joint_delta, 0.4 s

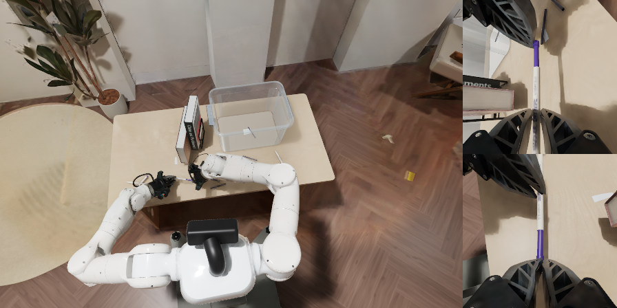R joints -10 -74 -18 -78 71 34 13, 443 122 66, 12 51 -85, 97 -22 0, 6. L joints 84 -27 -59 -95 19 -19 -21, 456 223 65, 57 -58 -58, -62 15 -77, 8. Camera -114 -45 1360, 47 -2 -88, -6 -100 0

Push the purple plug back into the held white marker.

R497469502531504502502494 L500500500500500501499492
